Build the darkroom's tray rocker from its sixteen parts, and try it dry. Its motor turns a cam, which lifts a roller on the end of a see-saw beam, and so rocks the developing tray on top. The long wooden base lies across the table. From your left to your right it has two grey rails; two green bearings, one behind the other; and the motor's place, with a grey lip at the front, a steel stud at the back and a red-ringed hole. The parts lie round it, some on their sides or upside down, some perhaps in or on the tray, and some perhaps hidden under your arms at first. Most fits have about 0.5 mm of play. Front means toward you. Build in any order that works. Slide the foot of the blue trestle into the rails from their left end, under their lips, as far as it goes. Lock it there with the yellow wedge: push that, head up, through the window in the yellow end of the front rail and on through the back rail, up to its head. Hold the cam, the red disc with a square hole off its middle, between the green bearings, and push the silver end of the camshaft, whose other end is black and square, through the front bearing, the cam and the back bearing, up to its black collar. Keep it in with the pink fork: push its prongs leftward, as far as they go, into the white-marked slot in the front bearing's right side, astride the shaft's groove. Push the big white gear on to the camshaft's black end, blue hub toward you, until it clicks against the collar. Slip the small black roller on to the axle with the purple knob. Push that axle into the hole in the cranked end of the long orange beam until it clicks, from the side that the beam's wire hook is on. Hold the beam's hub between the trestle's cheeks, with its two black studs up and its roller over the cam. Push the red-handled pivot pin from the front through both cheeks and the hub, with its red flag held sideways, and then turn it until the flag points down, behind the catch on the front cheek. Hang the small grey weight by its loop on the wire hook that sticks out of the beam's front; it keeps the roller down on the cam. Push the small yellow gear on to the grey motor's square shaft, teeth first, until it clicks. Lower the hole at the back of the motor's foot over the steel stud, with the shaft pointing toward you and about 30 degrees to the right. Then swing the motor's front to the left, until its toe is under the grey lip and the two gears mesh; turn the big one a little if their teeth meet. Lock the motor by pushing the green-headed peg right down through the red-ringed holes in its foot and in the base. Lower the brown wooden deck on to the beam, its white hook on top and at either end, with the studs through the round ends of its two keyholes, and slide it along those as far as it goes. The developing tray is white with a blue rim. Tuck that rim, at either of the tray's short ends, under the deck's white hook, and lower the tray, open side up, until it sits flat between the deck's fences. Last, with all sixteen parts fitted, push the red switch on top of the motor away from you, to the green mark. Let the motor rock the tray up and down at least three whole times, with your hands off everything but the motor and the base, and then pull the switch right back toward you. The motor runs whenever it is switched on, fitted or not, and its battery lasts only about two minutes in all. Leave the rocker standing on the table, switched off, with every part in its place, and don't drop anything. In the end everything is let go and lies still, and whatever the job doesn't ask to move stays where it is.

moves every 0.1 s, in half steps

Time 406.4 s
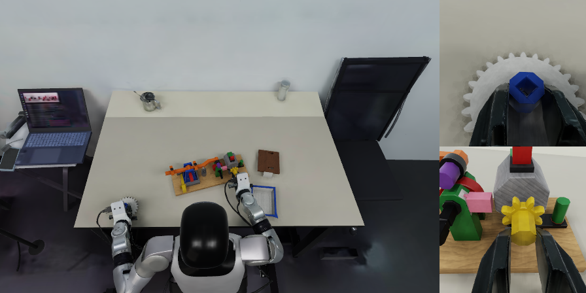C556 R522752389475529593597500526018e551736304 L405764354482549585598500521024e432732275

hold
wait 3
R499500502
R498500505
R497500507
R499500508
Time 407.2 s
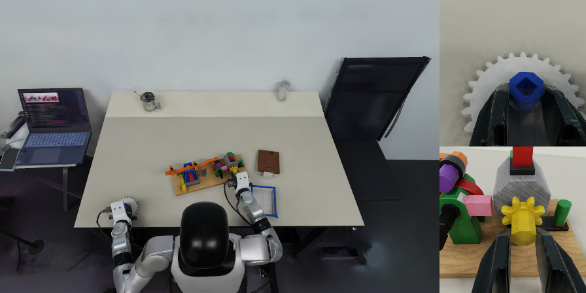C556 R521752390475529593597500526018e551736305 L405764354482549585598500521024e432732275

R499500508
R497500507
R498500505
R498500504
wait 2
R500500500
R500500496
R501500494
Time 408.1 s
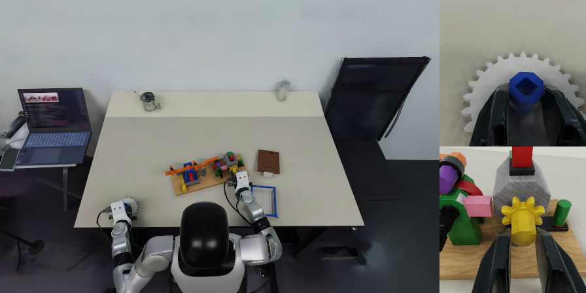C556 R521752391475528593597501526018e550736306 L405764354482549585598500521024e432732275

R501500492
R502500490
R503500488
R504500491
R502500495
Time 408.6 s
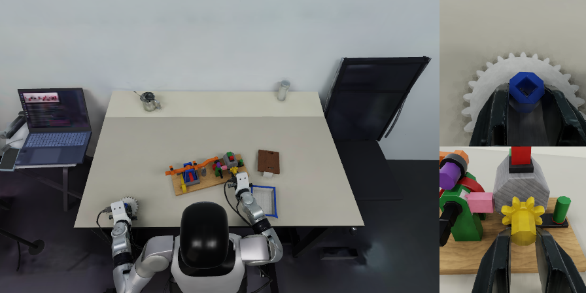C556 R521752389475528593597500526018e551736305 L405764354482549585598500521024e432732275

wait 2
R502500501
R500500504
R499500506
R498500510
R498500510
R498500510
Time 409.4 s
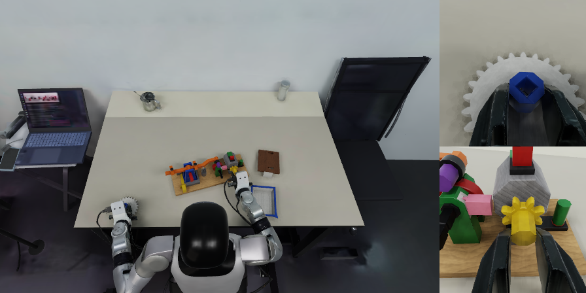C556 R521752391475529593597500526018e551736306 L405764354482549585598500521024e432732275

R498500505
R498500504
hold
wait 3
R499500502500500500518 L502470496501502503490
R499500502500500500518 L505440494500508504490
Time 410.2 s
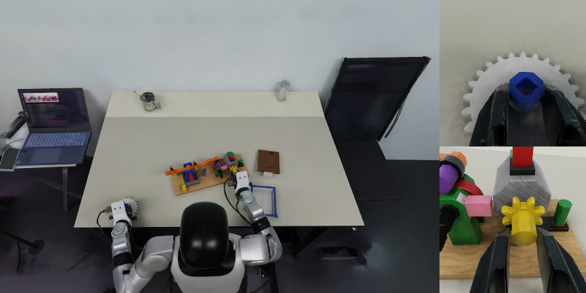C556 R521752391475528593596501526026e551736305 L406763353483552584598500520024e432731274

R499500502500500500515 L508418493502510505490
R508496482 L517418497510522511490
R512490464 L530430496513534515490
R514482449 L542446495512542521490
R516480450 L546448501515546524490
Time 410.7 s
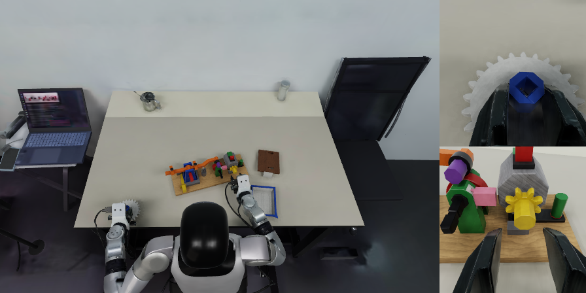C556 R522751385474529592596500527034e553735302 L412755348496553585600507501024e429724267

R536488470487508501529 L550454505517546525490
R554498492473516501529 L553460504515546524490
R570508505463522499518 L557464506515546524490
R573514504459524499500 L558466507514548526490
R575516503457524498500 L562470508514548526490
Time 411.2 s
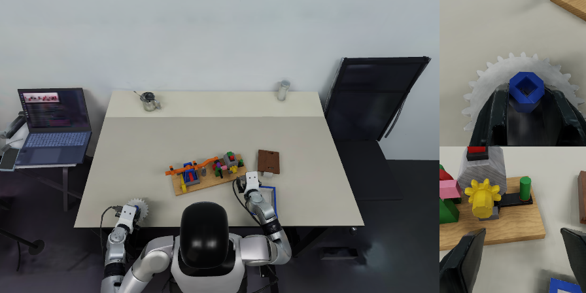C556 R534750384485547587599503515063e557732303 L423751347516549586593523470024e429720264

R579520500454524499500 L562470508514548526490
R579522500454526499500 L564474509515546524490
R580520499456526500500 L566476510514546526490e495500506
R578520498456524500500 L569478512516544527490e495504511
R579520496456524500500 L569478512516544527490
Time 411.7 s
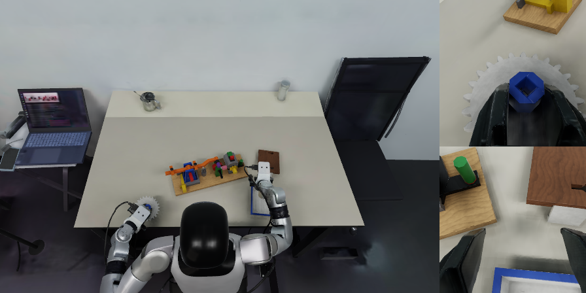C556 R549753386500571570600503497063e559726314 L436749348533549581574540446024e427719265

R577532504456524500500 L572482511516544527490
R577546510458524501500 L574482511516544527490
R554538507472516498500 L577484515518544528490
R532530492483510499500 L577486515518544528490
R514510493494504499500 L579488514518542528490
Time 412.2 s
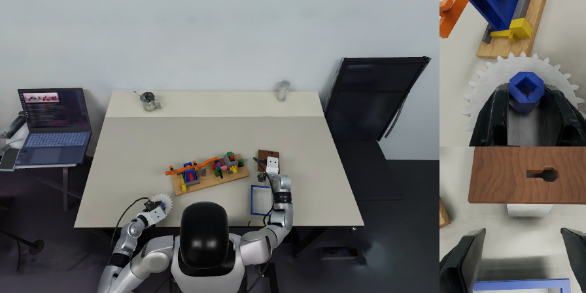C556 R559759387506585553599502485063e558719323 L450749350546551573545558432024e424719271

R508500497 L579488514518540528490
R507498499 L579492514517538530490
R507496499 L579494514517538530490
R504498500 L581498515516538532490
R504498500 L581500515518536532490
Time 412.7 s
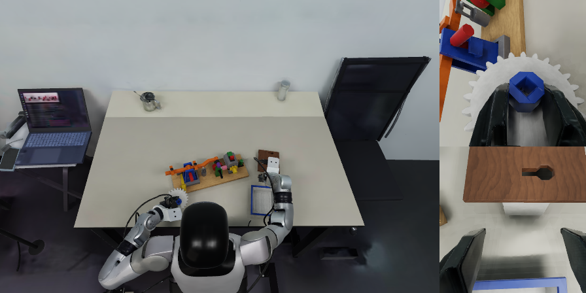C556 R560759387507585552599501485063e558719323 L466748354552554566512572432024e422723283

L581502515518534532490
L582502513518534532490
L583502515520532533490
L583504515520532533490
L584508518522530534490
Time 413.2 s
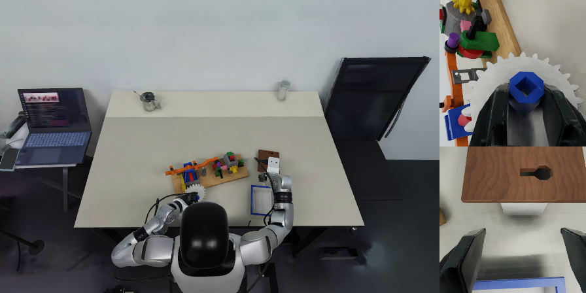C556 R560759387507585552599501484063e559719323 L484749359553558561479579443024e426729299

L580510523523528537490
L554508511515520524490
L551506514517518525490
L559504520521520527490
L555496520521518522490
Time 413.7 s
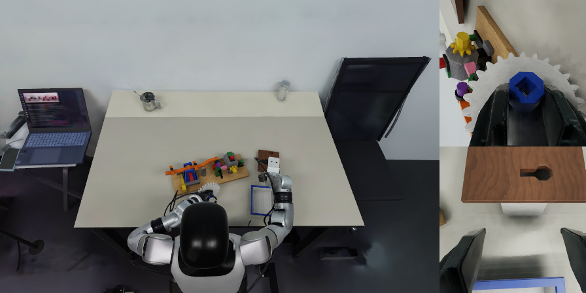C556 R560759387507585552599501484063e559719323 L497751363551561561458579456024e435733311

L550502520520516524490
L552500521521516522490
L562494523521518521490
L540498527518512519490
L531496529514510513490
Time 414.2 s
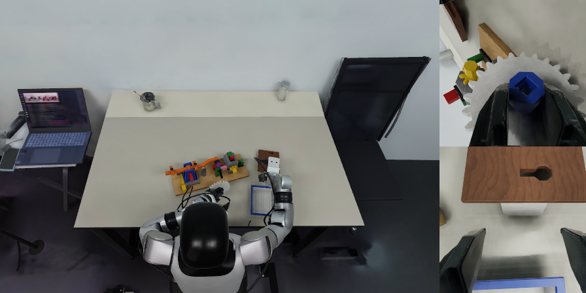C556 R560759387507585552599501484063e559719323 L507754367546562563441575469024e444733320

L522494530513508510490
L521490527510508507490
L519486522511508505490
L518486519509508504490
L519484517510508502490
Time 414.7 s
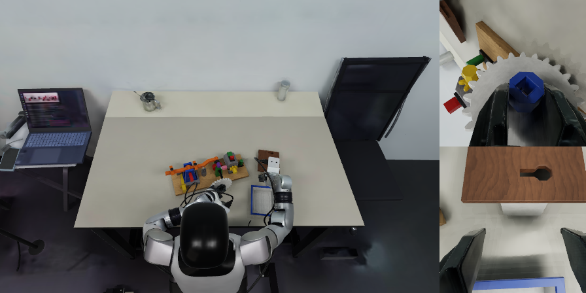C556 R560759387507585552599501484063e559719323 L509755371544563564436572473024e447732323

Re508494497 L520484518510508502490
Re508494497 L519484517508508501490
L516482514508508501490
R493502501 L512484508506506501490
R497500501 L512482503505506498490
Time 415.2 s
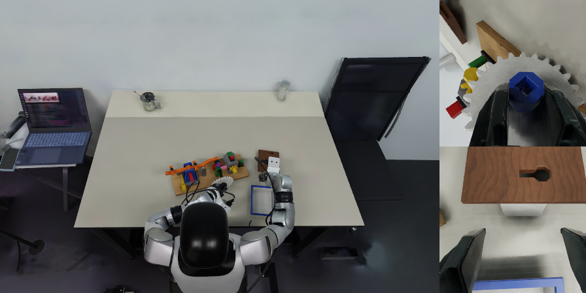C556 R560759387507585553599501484063e559718323 L510755374543562565434571476024e449731324

L512482503505506498490
L511480505505504498490
L511482505505504498490
L509484504
L505490504
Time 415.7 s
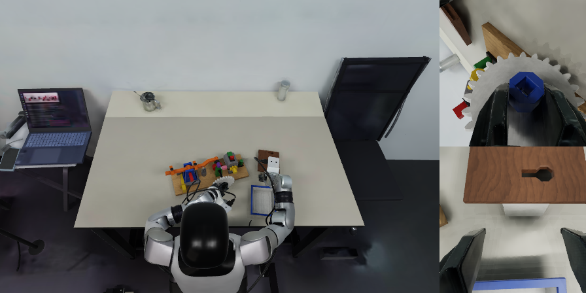C556 R560759387507585552599502485063e559718323 L512754374545561565434572478024e449731325

L503492503
L502496501
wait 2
R502512510501500498500 L499496502
R505522518 L498494504503502499490
R508526521502502496500 L498496504
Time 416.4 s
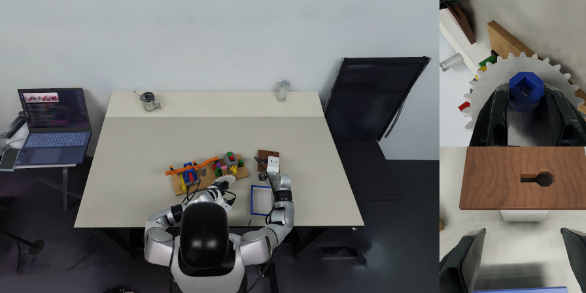C556 R560761389507585553599502484063e559718324 L512753375546560566434573480024e449731325

R505526518 L497498503
R504522515 L496498505
R503520512 L493498506
R502516510 L494500504500500500490
R500516509 L494502504
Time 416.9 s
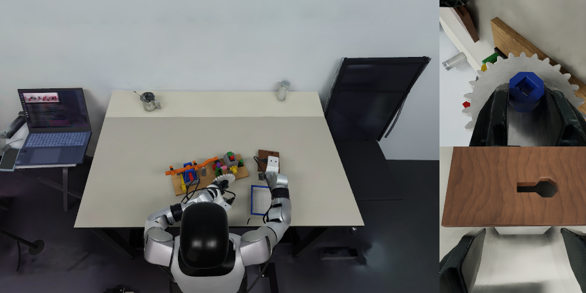C556 R561765392508584553599501483063e557717326 L512751375546559566434573481024e449730326

R500516509 L496500505501500498490
R500516509 L494500504
R499512506 L494502504
R498506504 L495504502
R497502501501498498460 L496504500
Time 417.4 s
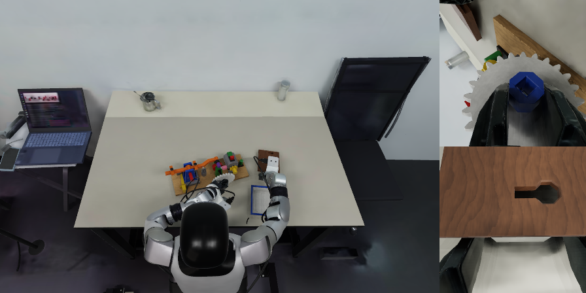C556 R562767393509584553598501483057e555717328 L512751376547557567435574483024e448730326

R497502501501498498460 L496504500
R497500501501498498460 L496504500
R498502499499498497461 L498504499
R498502499498498499461
R498502499498498499460
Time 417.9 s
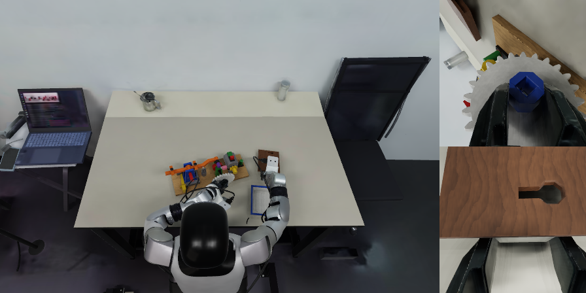C556 R562767393509584554599500483040e555717328 L511751376547558567435574482024e448730326

hold
hold
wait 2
R496472498503498497490 L497502501
R495446498505498494490 L497504501
R491428500509496495490
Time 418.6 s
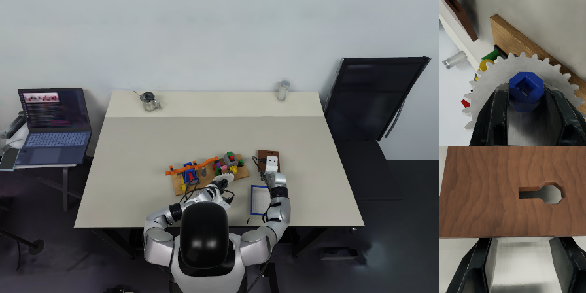C556 R561763392511584553599497485040e556717327 L511752376547558567435574482024e448730325

R495434506510498498490
R490448502515494491490 L500502500
R487456501517492486490 L499502502
R483454503521490483490
R489460506518494489490
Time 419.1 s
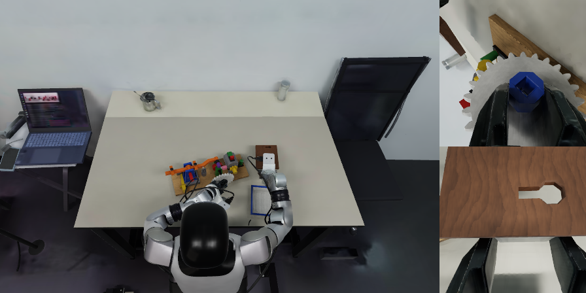C556 R558755392515578560599489491040e558718324 L511752376547558567435574482024e448730325

R491468505516496490490
R494472504516496490490
R492472503516496490490
R492472503516496490490
R494472504516496490490
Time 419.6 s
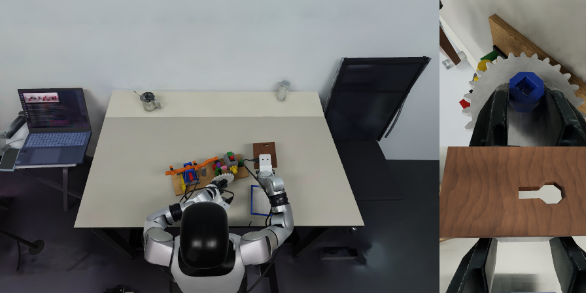C556 R556751391518572567598480494040e559720321 L511752376547558567435574482024e448730325

R494476504515496491490
R497482503511498496490
R503486503508502497490
R505488504504502500490
R506490505
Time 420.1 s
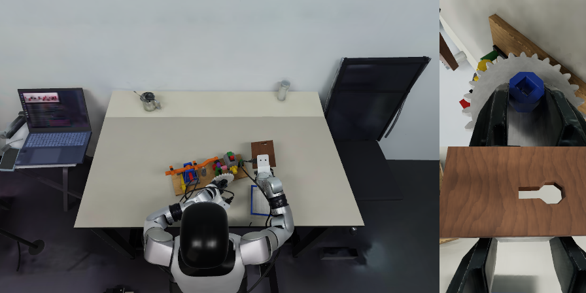C556 R555749391519569570597478496040e559721320 L511752376547558567435574482024e448730325

R505492504
R505490504
R505490504
R503492503
R501494503
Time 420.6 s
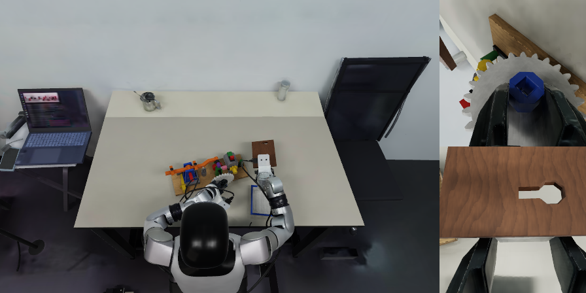C556 R556749391519568570597478495040e559721320 L511752376547558567435574482024e448730325

R499496502
hold
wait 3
L499500502
L500500504
L499500506
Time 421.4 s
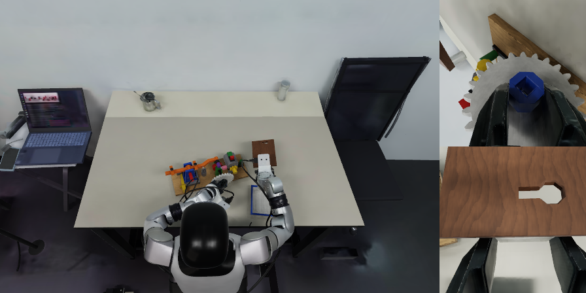C556 R556748392519568571597478494040e559720320 L511752377547558566435574482024e448730325

L499500506
L500500504
L500500504
hold
L500500504
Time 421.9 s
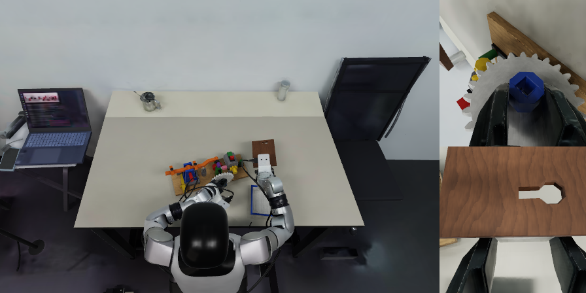C556 R556748392519568571597478494040e559720320 L511752378547558566435574482024e448730326

L498498504
L498498504
L498498504
L498498505
L498498505
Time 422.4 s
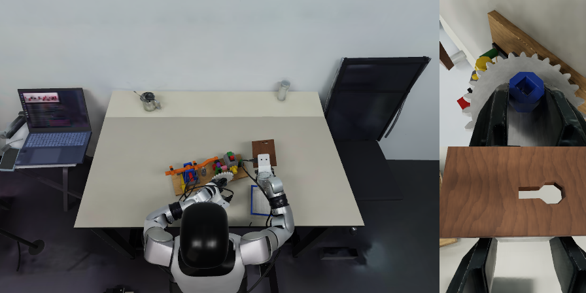C556 R556748392519568571597478494040e559720320 L510752378547558566435574482024e448730326

L498500505
L498500504
hold
hold
hold
L498500505
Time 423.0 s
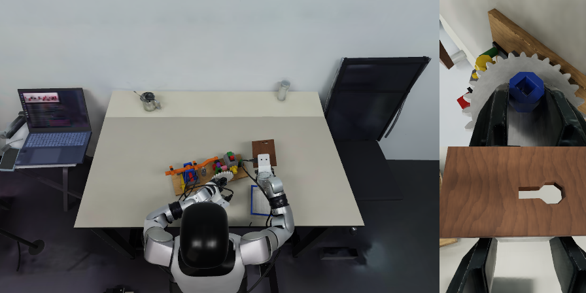C556 R556748392519568571597478494040e559720320 L510752379547558567435574482024e448729326

L496500509
L495500515498500504490
L495500515
L498502510
L498502510499500502490
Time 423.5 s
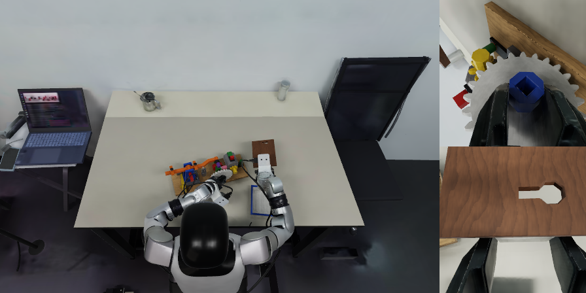C556 R556748392519568571597478494040e559720320 L509752381546559566434572481024e448728328

L496500514
L498500510
L499502508499500502490
L495500511
L495500511
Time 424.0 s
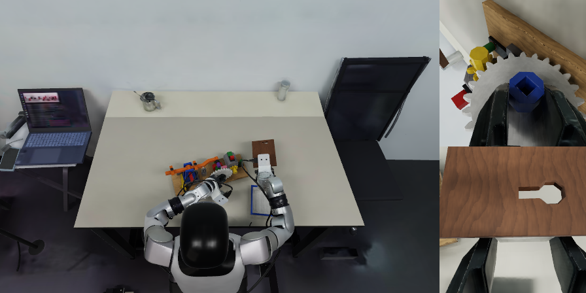C556 R556748392519568571597478494040e559720320 L509752383546560565432571482024e448727329

L496500509
L497498507
L497498507
L497498507
L497498507
L497498507
L497498507
L497498507
L497498507
L497498507
L497498507
L497498507
L498498505500496500490
L498496504
L498496505502494501490
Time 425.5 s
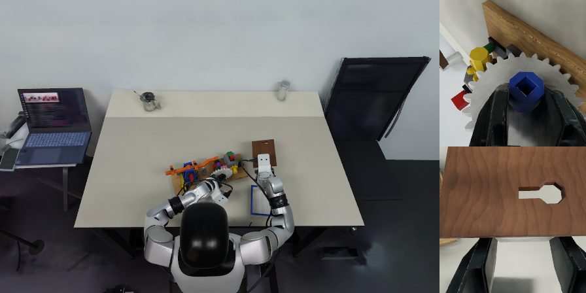C556 R556748392519568571597478494040e559720320 L509752383546561565432571482024e449727329

L495496506502492501490
L495498506502494501490
L494498508505496502490
L494498508502496501490
L493498510496496498490
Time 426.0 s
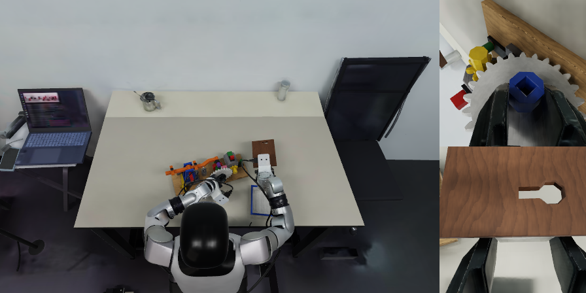C556 R556748392519568571597478494040e559720320 L509752383545561565432571480024e449727329

L493498510498496499490
L493498510502496501490
L495498511
L495498511
L495498511
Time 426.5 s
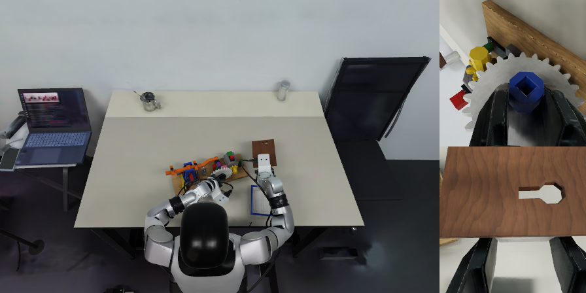C556 R556748392519568571597478494040e559720320 L509752383545562565432571480024e449727329

L496496509
L496496509
L494496508
L494498508
L494498508
L493498510
L493498510
L493498510
L493498510
L493498510
L495498506
L497496503503498499490
L496496500
L496496498
L495496502
L490496507504498502490
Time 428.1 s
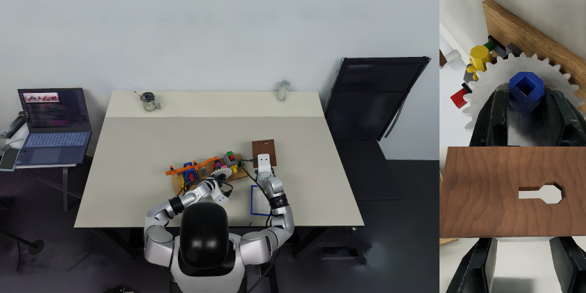C556 R556748392519568571597478494040e559720320 L509752383545561565433571480024e449727329

L489496510504496502490
L485496513504494502490
L487496514504494502490
L488496512504494502490
L488496512504494502490
